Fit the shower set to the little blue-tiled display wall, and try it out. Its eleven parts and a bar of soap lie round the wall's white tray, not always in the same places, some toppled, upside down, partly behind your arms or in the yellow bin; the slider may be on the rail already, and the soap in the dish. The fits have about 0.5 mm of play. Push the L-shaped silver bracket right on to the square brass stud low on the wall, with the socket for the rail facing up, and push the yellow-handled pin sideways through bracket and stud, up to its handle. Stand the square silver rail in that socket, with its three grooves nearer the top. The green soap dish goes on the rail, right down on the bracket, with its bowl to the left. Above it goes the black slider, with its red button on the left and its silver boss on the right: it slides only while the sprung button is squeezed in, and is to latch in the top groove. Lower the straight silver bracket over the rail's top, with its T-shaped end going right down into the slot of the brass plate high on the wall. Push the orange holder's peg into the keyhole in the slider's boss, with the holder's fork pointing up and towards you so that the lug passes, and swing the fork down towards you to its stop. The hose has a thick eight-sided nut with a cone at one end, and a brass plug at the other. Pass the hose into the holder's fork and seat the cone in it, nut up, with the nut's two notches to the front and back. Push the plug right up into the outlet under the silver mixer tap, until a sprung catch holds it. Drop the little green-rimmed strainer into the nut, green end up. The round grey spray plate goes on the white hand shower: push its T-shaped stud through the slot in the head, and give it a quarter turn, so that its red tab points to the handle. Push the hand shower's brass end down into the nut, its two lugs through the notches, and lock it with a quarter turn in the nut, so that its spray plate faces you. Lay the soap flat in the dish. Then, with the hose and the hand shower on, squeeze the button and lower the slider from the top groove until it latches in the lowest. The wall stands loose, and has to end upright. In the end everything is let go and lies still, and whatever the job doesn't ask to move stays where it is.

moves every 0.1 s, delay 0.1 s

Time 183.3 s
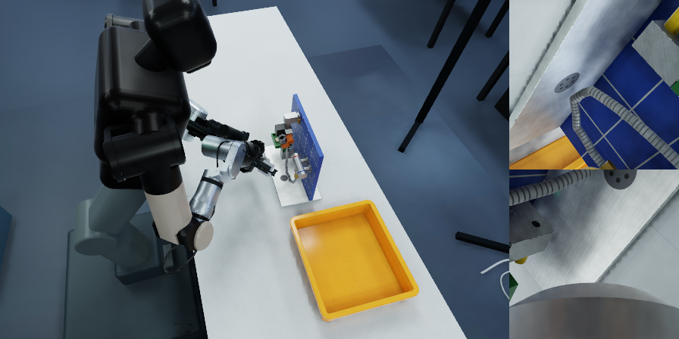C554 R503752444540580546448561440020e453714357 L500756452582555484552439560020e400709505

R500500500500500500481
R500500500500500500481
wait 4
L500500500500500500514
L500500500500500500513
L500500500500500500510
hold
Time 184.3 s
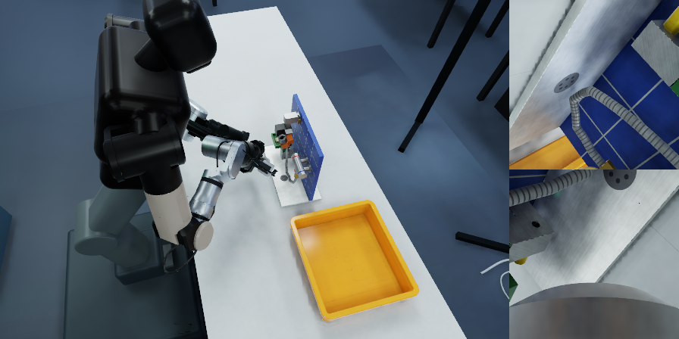C554 R503752444540580546448561440020e453714357 L500756452582555484552439560030e400708505

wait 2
L492495502
L484490503
R505495492500499499490 L476487505
R509490484 L472484505
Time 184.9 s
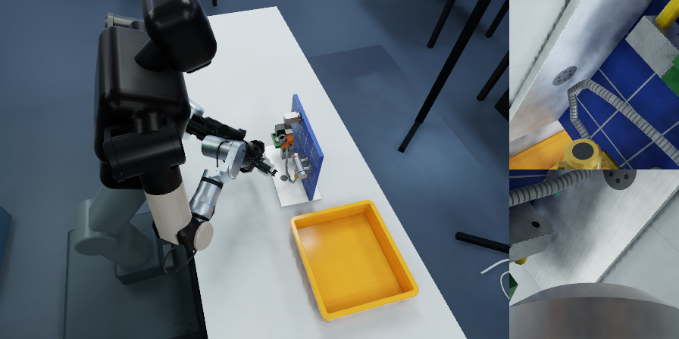C554 R503752444540579546448561440020e454714356 L496753453582555484552439560031e396707507

R510482487499493493490 L477488504
R508475495499485487490 L483493502
R505469505499480482490 L491497501
R503468509498477479490 L496500501
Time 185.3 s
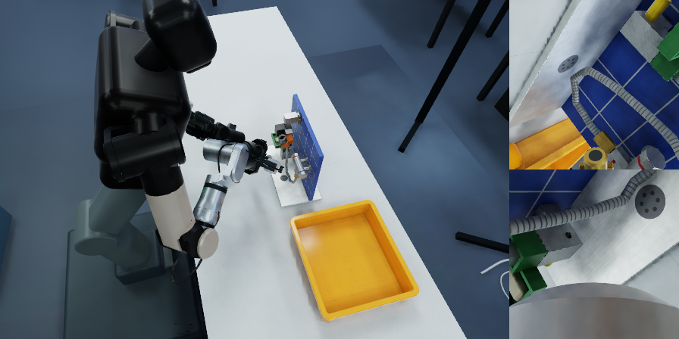C554 R507743440543575551466565432020e459711348 L488748454582555484552439560031e389702509

R502467511498476479490
R503468509498476479490
R503469509498476478490
R504471507497476478490
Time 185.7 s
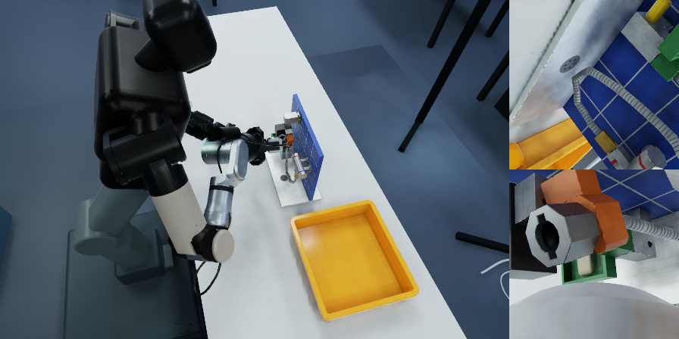C554 R508730444544563564514566426020e470704341 L488748454582555484552439560031e388702509

R504472506497475478490 L504497499496499496509
R506473504498474478490 L509495499491499491509
R506476502498474478490 L515493499485497487505
R508478501497475477490e525461484 L519491499481496484500
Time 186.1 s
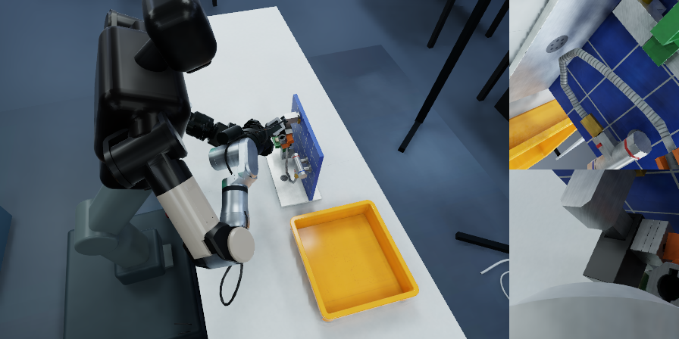C554 R510718447535552578560551439020e483691333 L491746453587545480546441567039e385702503

R508481501497475477490e524459488 L520491500479495482500
R509482501498475477490 L520492502478494482500e495507380
R510485500497475477490 L522492504474493480500e518511421
R509487500497474476490 L524488506472492478500e533517469
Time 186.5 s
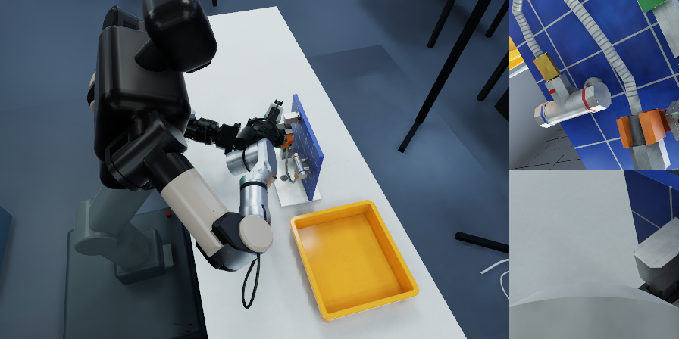C554 R512710447520545587592522468020e494672329 L499741451595516474530454583039e380705475

R510489501497474476490 L525485505474493478500e537520497
R508492502497477479490 L524486502477494480500
R509493500498486486490 L514493499489497490500
R509497499498488488490 L508495497494499495500
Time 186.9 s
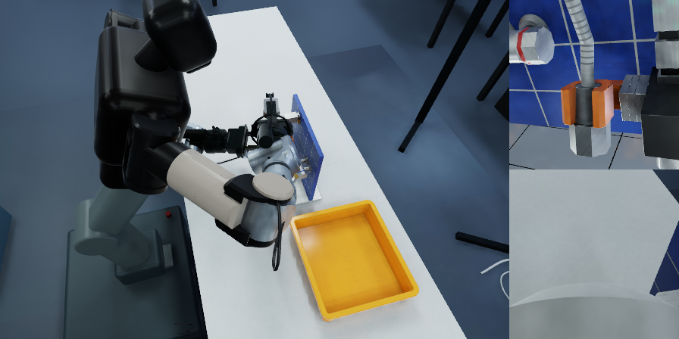C554 R514707448502545589600491502020e504648335 L507736453597482483513478597039e392712469

R509501500498485486490 L507495499493499494500e515506507
R508507503499491491490 L506496497496500496500e512505509
R508513502500498497490 L502499498
R503510500
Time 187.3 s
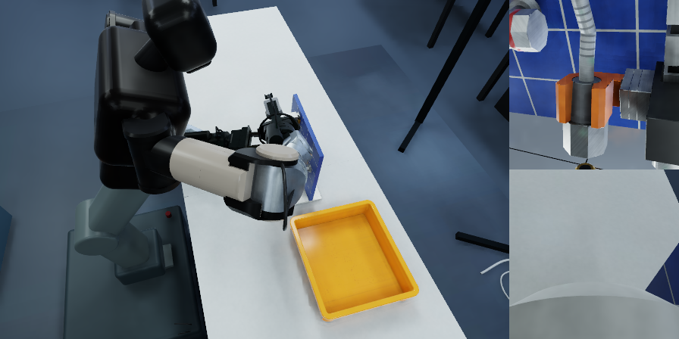C554 R518709448496547588596477517020e508638343 L509735452596476486511485598039e397714471

R501503500
hold
hold
hold
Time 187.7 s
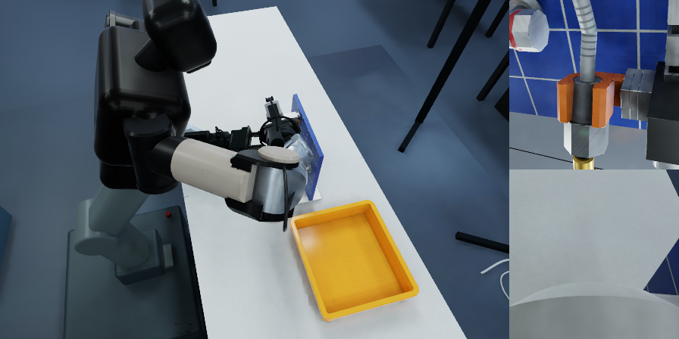C554 R518710448496547588596477517020e508640343 L509735452596476485511485598039e397714471

hold
R502502501
R502504501
R502503500
R502502500
R503502501
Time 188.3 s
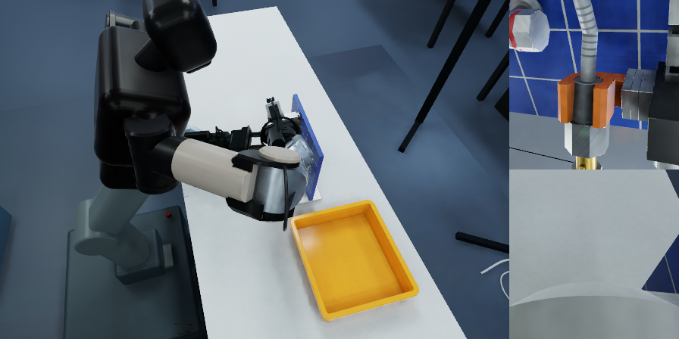C554 R519711448496547588596477517020e509641344 L509735452596476485511485598039e397714471

R502502501
R500502500500500499490e498510494
R499502499501500497490e497513490
R499502499501501496490
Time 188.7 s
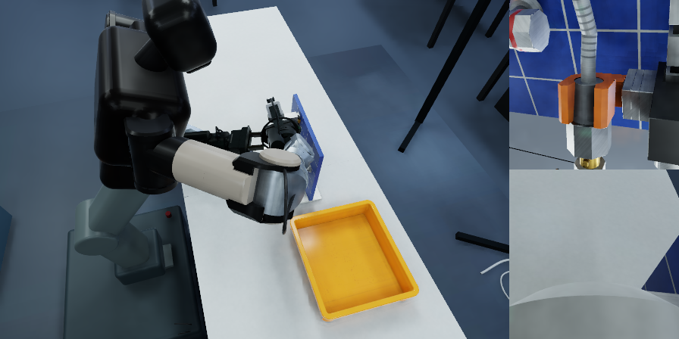C554 R519712449496547588595475518020e509643343 L509735452596476485511485598039e397714471

R498502500501501498490
R498502499501501498490
R498502499500501497490
hold
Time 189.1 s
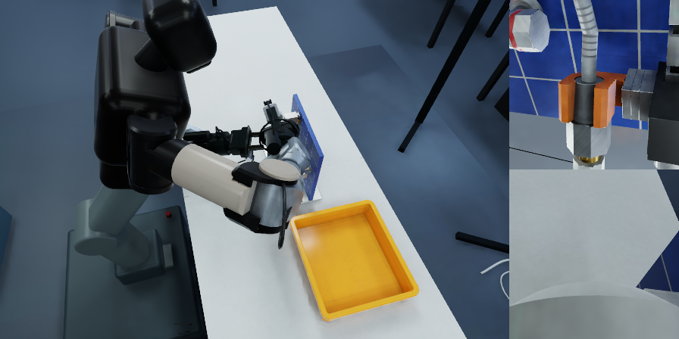C554 R519713449499546589594470516020e507647340 L509735452596476485511485598039e397714471

hold
hold
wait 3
R500501500501500499490
R499501500501500498490
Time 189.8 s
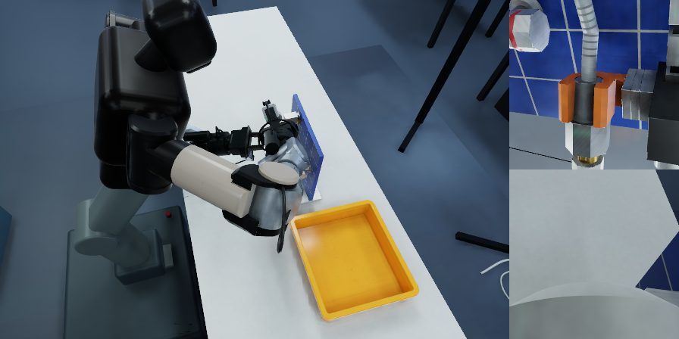C554 R519713449500546589594469516020e507648339 L509735452596476485511485598039e397714471

hold
R499501500501500498490
R499501500501500497490
R499502499
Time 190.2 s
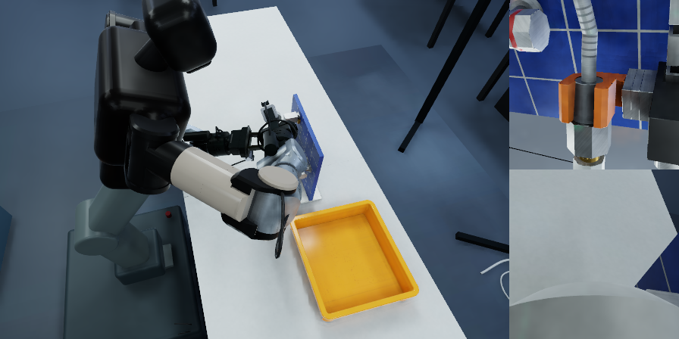C554 R518714449501545589593467516020e506650338 L509735452596476485511485598039e397714471

R501502500
R501503500
R501504500
R501504500
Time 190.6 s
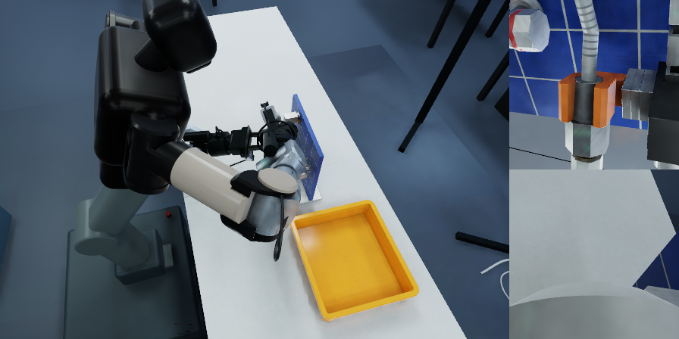C554 R518714449502545589593466515020e506651338 L509735452596476485511485598039e397714471

R501502501
R501502501
R501503500
R501504500
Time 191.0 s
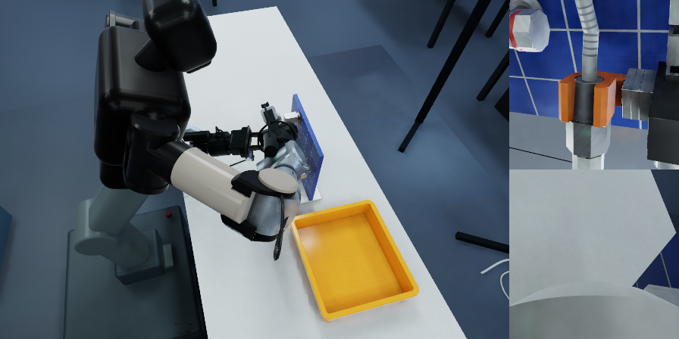C554 R519715449502545589593466515020e506652338 L509735452596476485511485598039e397714471

R500504500
R500503500
hold
hold
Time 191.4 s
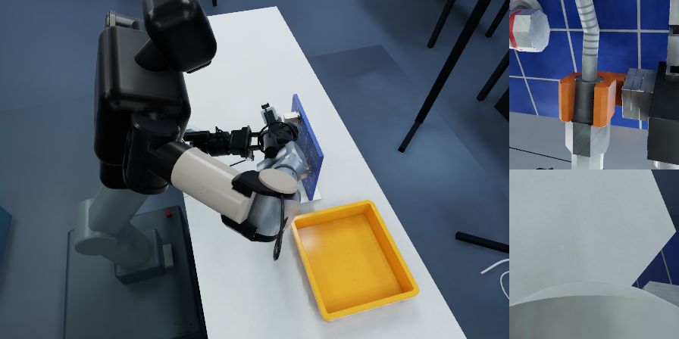C554 R519716449502545589593466515020e506652338 L509735452596476485511485598039e397714471

hold
hold
hold
hold
L505499498498496500500
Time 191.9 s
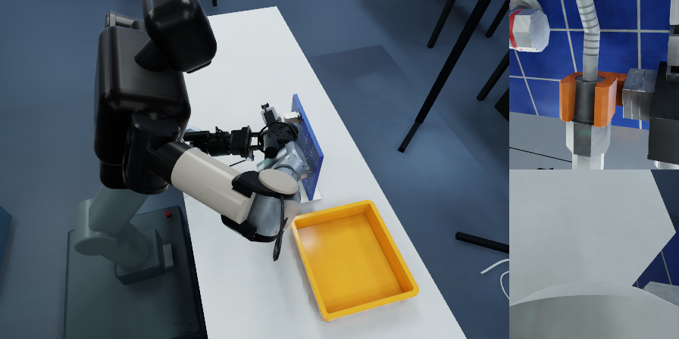C554 R519716449502544590593466515020e506653338 L509735452596476485511485598039e397714471

L511497496497491500500
L518494492494486499500
L522494491493483499500
L527492491494487499500
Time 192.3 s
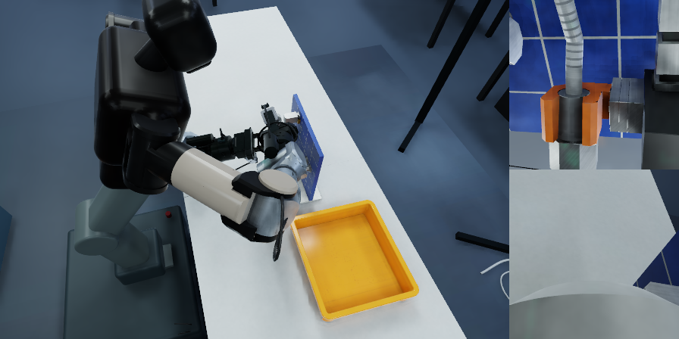C554 R519716449502544590593466515020e506653338 L514734452597475504493489599039e403715469

L530490493495491499500
L525491497498496499500
L520492498
L510497501
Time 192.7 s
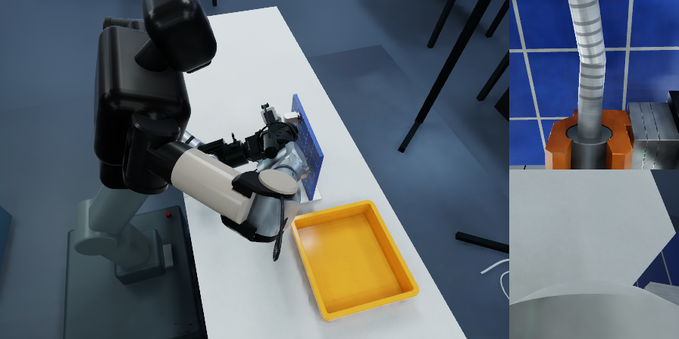C554 R519716449502544590593466515020e506653338 L525731450595475516482495598039e416717470

L503499501e505501506
L500501500499500501461e503500506
L501499499500500500461
L501499499500500499474
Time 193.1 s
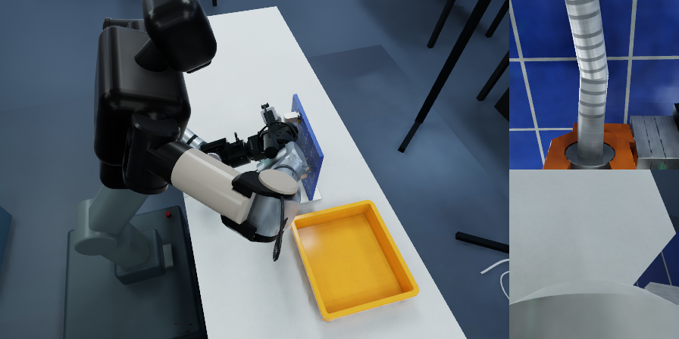C554 R519716449502544590593466515020e506653338 L526731450596476516482495598026e418717472

L500499499500500500474
L500499500500500500474
hold
hold
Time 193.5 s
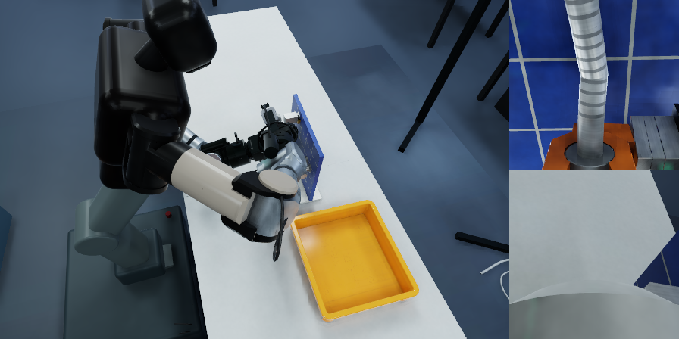C554 R519716449502544590593466515020e506653338 L526731450596476516482495598027e419717472

hold
hold
R500500500501506500490
R500499500503511501490
R500500499507518503490
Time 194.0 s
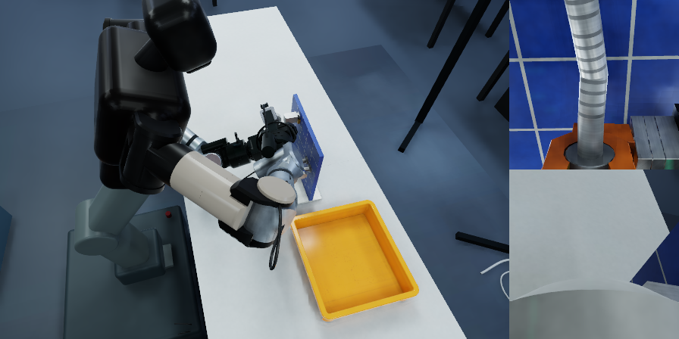C554 R519716449507543590593465510020e502660336 L527731450596475516482495598027e419717472

R500500499509523503490
R501500498511530505490
R501500497512533506490
R501500497511529505490
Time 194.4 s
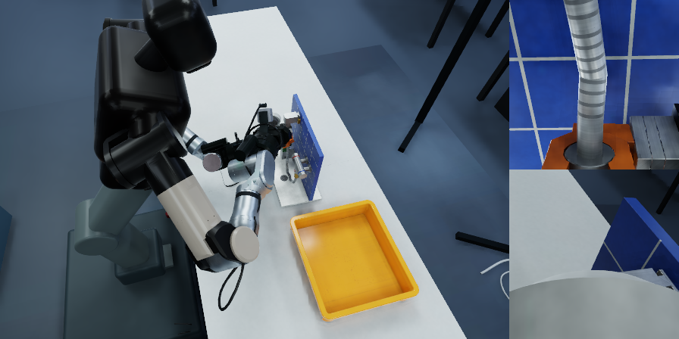C554 R519715450538532587591469472020e481690332 L527731450596475516482495598027e419717472

R500501498509524504490
R500501498506516503490
R500501498504510503490
R500500499502505502490
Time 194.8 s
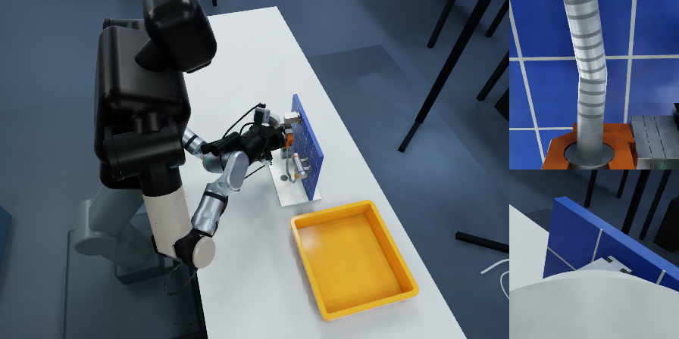C554 R519715449561525575579478443020e456709343 L526731450596475516482495598027e419717472

Re491503505
Re494502502
hold
hold
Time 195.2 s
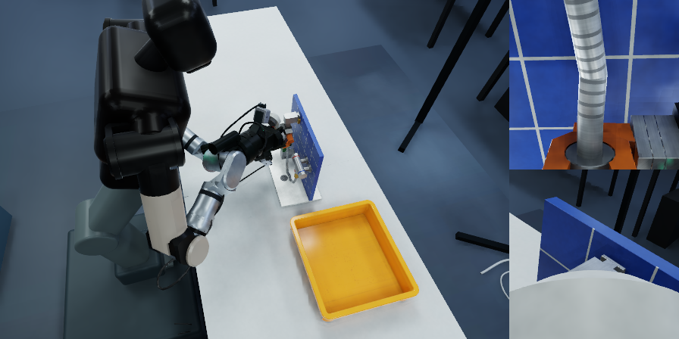C554 R520715449563525574578479440020e452711345 L526731450596475516482495598027e419717472

hold
R499501499500500500514
R500501500500500500511
R500500500500500500508
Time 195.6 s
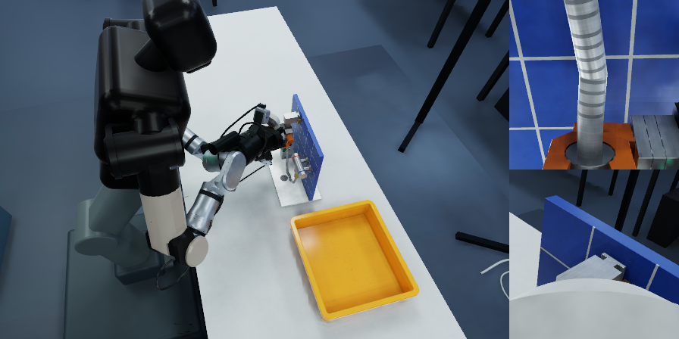C554 R519716449563525573578480440025e451711345 L526731450596475516482495598027e419717472

hold
hold
hold
R500499500498495499500
R500499499496490498500
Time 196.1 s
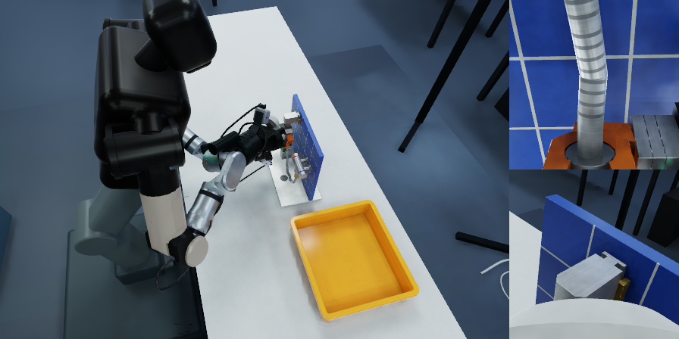C554 R519716449562526574579480442029e454710343 L526731450596475516482495598027e419717472

R501498499494482497500
R500498500492477497500
R503499498490473495500
R502499499489469495500
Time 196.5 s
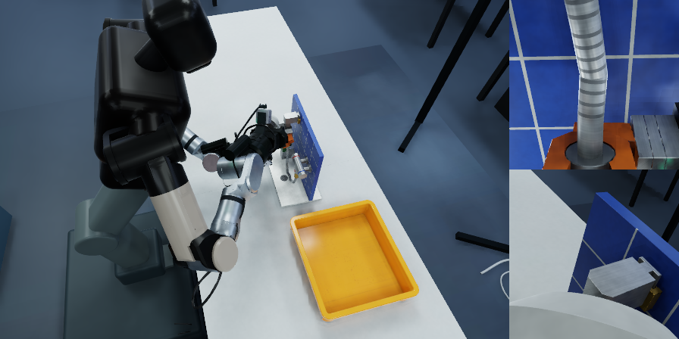C554 R518716449539532586591473469029e475695333 L526731450596475516482495598027e419717472

R506499498490474495500
R507498498492479495500
R504499499494485497500
R506497499496490497500
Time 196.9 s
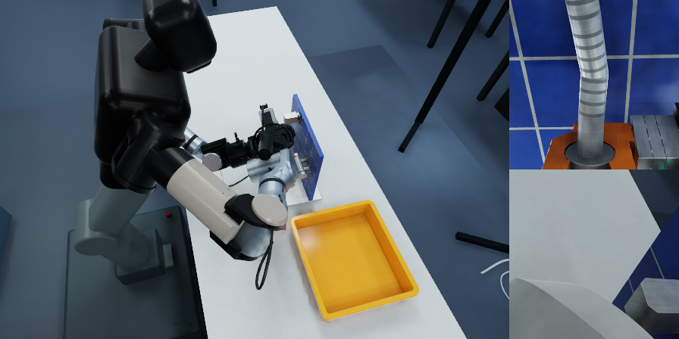C554 R518716449508542591594467507030e501663333 L526731450596475516482495598027e419717472

R502499500498495498500
R502500499
R500501499499500500471
R500501499500500500471
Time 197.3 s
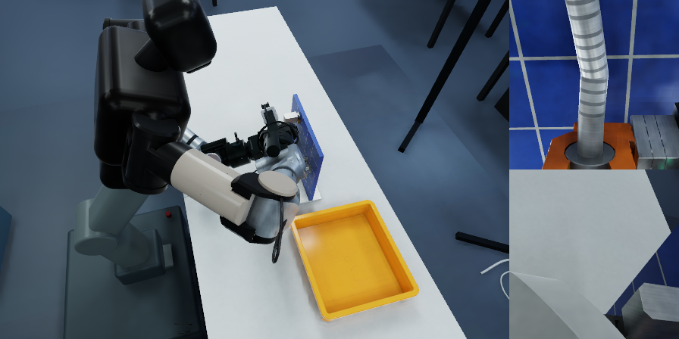C554 R519715449503544590593465514025e506653338 L526731450596475516482495598027e419717472

R501500500500500500481
R501500499500500500481
R501500500500500500481
hold
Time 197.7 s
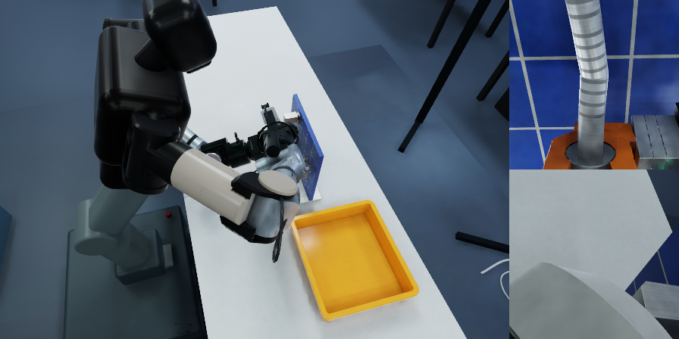C554 R519715449503544590593466514020e505654337 L526731450596475516482495598027e419717472

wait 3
R500500500502505501490
R500500500503510502490
R498501500505516503490
R500500498505513502490
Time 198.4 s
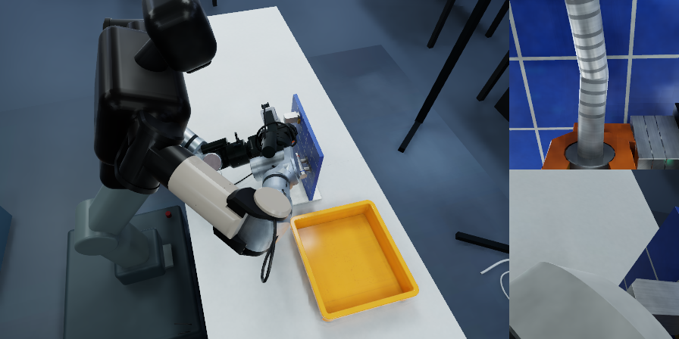C554 R519715449511541590594466504020e500664333 L527731450595475516482495598027e419717472

R501500496507517503490
R501500498509525504490
R501501497511531505490
R500500497510528505490
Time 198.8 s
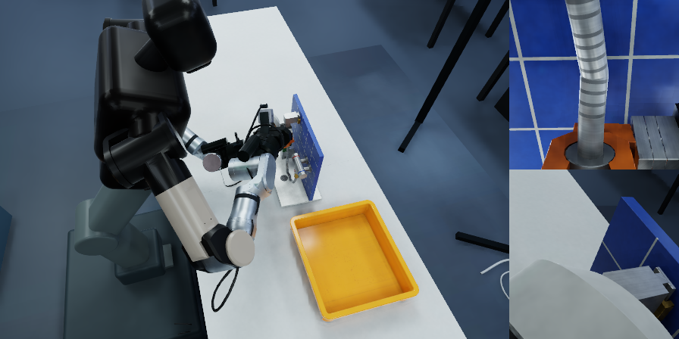C554 R519715449537532587591471472020e478692332 L527731450596475516482495598027e419717472

R500500497508523504490
R500500498506516503490
R500501498504511502490
R500501499502506501490
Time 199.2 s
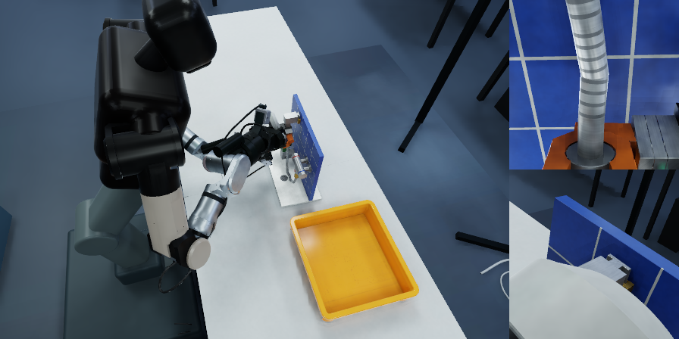C554 R519715448560525576580479444020e453710343 L527731450596475516482495598027e419717472

R500500499
hold
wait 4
R501500499500500500514 L500500500500500500514
R501500499500500500514 L500500500500500500512
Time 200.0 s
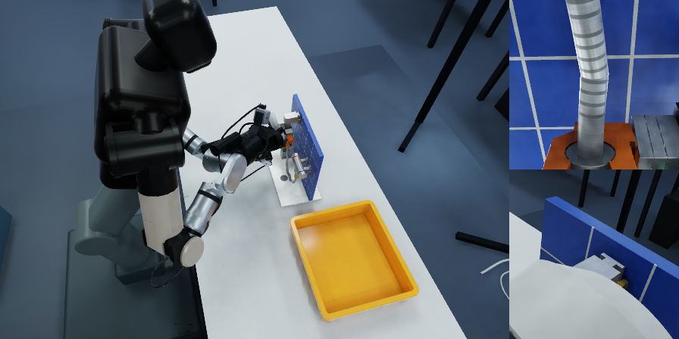C554 R519715448562525574578480441021e449712346 L526731450596475516482495598027e419717472

R500500500500500500511 L500500500500500500510
hold
hold
hold
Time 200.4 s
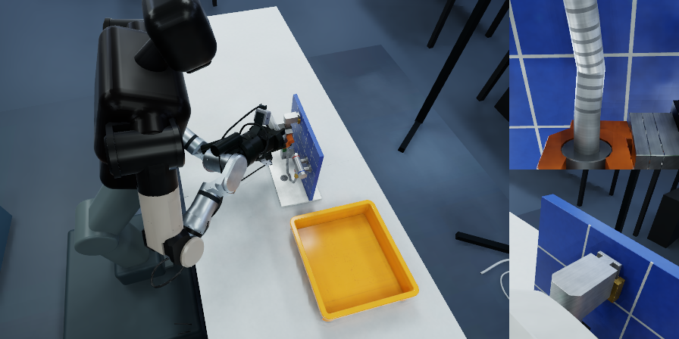C554 R520715448563525574578480441032e448711345 L526731450595475516482495598037e418717472

hold
R493497492 L490503498
R487494484 L480506496
R480497470501500501500 L471508502498500506500
R477500460502501502500 L466507510496499511500e461497519
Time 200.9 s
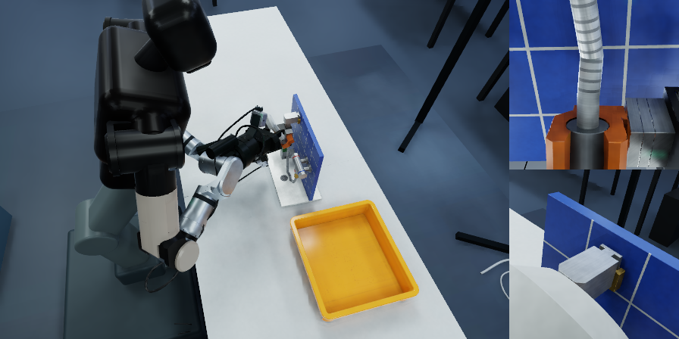C554 R516714443562525574578481441032e444709340 L521732449596476516482495598037e414717473

R482517454503502506500 L472504520494499515500e457493521
R489529452505503508500 L482500524493499518500
R493533456505504508500 L489498523495498514500
R494530461505503508500 L491500517496499510500e481493507
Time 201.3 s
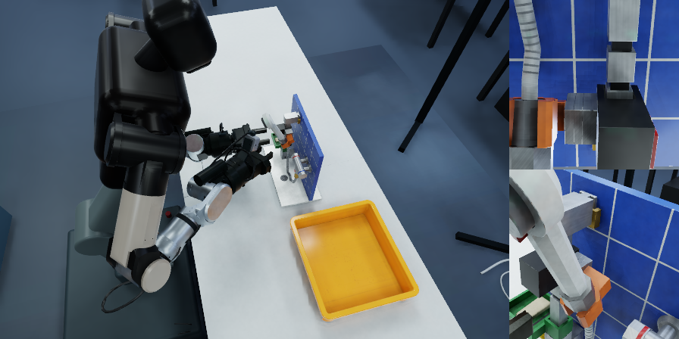C554 R509721425562524574578491437032e432698326 L512733457598499519481498598037e398714478

R496521472503502506500 L495501509498499505500e496498513
R498515481501502503500 L498499501
R499506492
R500503497
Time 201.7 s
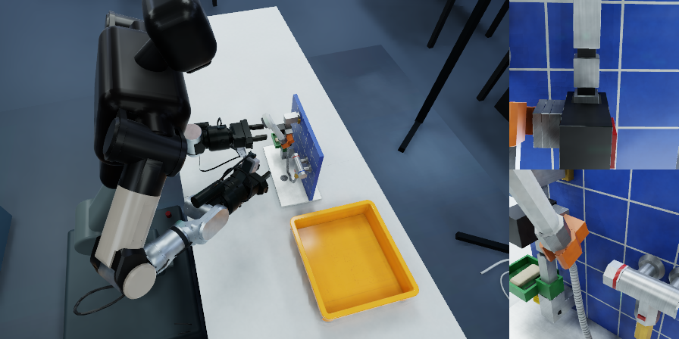C554 R507728415563525574576500435032e426693322 L511733461598506520480499598037e395713480

hold
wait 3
L510501502
L519502504
L528501506
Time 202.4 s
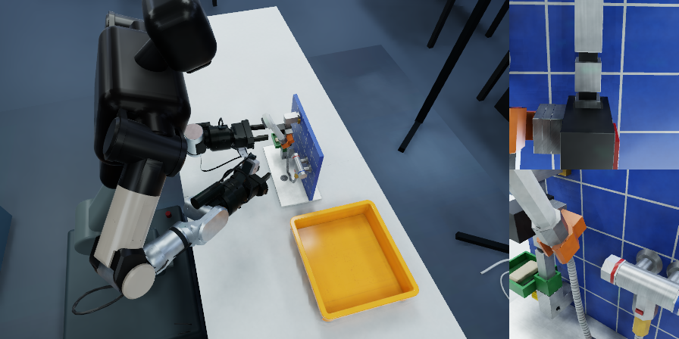C554 R507729415563525573576500435032e426692322 L513733461598506520480499598038e397714481

L531502506e532508511
L526501505e530506515
L520499503
L510500501
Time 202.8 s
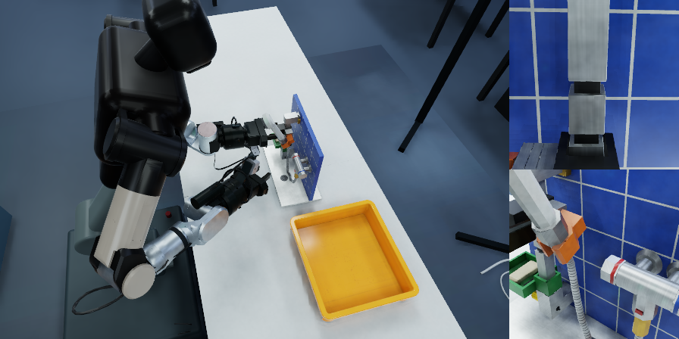C554 R507729415563525573576500435032e426692322 L524734463598506520480499598038e407716483

L503500501
L500500500500501500462
L500500500500501500462
L500500500500500500473
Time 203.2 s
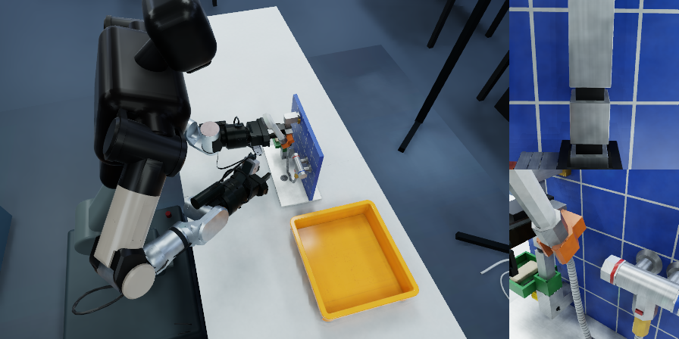C554 R507729415563525573576500435032e426692322 L525734463598506519481499598028e409716483

L501500500500500500473
L501500500499500500473
L500501500
hold
hold
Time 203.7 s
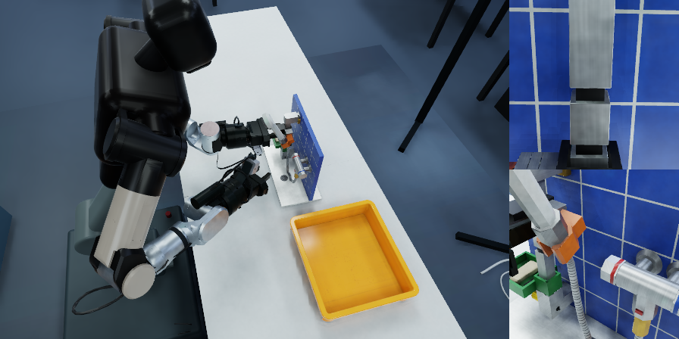C554 R507729415563525573576500435032e426692322 L525734463598506519481499598028e409716483

hold
hold
hold
hold
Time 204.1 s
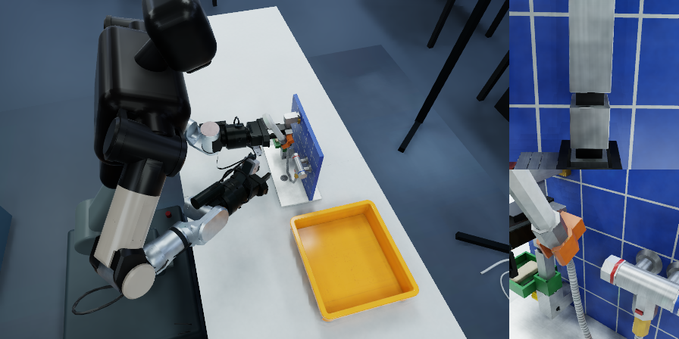C554 R507729415563525573576500435032e426692322 L525734463598506519481499598028e409716483

hold
L500499500501500501490
L501499500501499502490
L501500501500499502490
L501500501500499503490e507500510
L500504501e510500514
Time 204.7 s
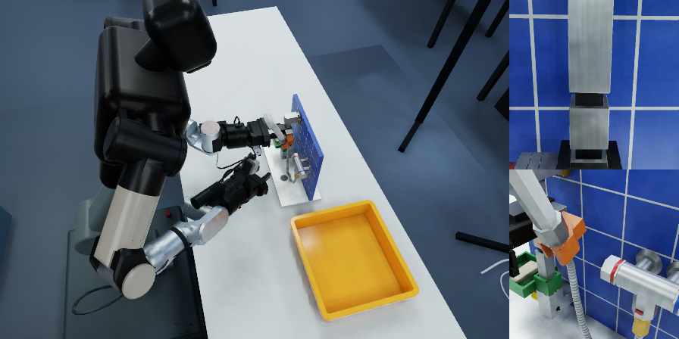C554 R507729415563525573576500435032e426692322 L526734463598509520480499598028e409717483

L501507500
L501507500
L501507500
L500508500e509500509
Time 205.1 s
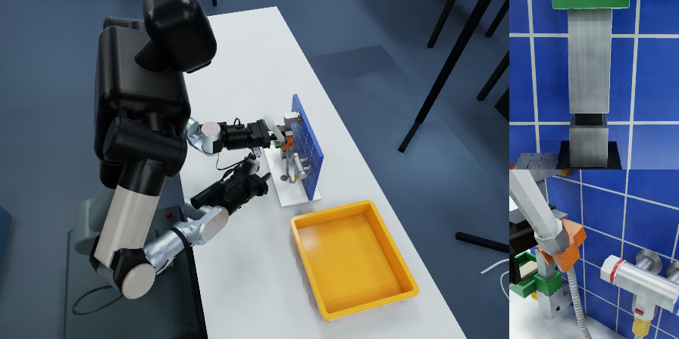C554 R507729415563525573576500435032e426692322 L526737463597510521480499598028e411717486

L500508501e510499511
L501506500
L501509500
L500508500
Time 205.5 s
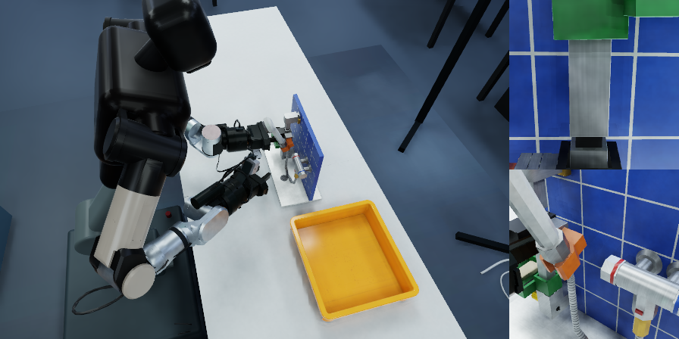C554 R507729415563525573576500435032e426692322 L526740463597509521480499598028e414716488

L500508500
L500511500e508500505
L500508500e509499506
L501506500
